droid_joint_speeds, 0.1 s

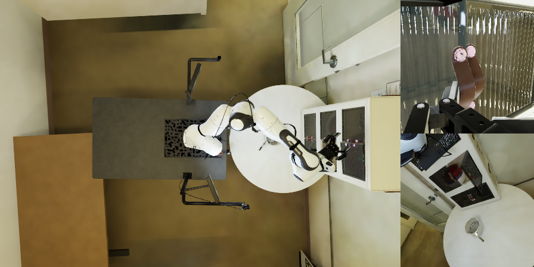R joints 55 49 -91 -103 137 97 -97, 787 19 678, 78 62 -7, -62 78 2, 89. Camera -9 73 2016, -1 -2 -100, 100 1 -1

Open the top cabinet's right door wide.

[0.12, -0.10, -0.20, -0.27, -0.18, -0.31, -0.09, 0.00]
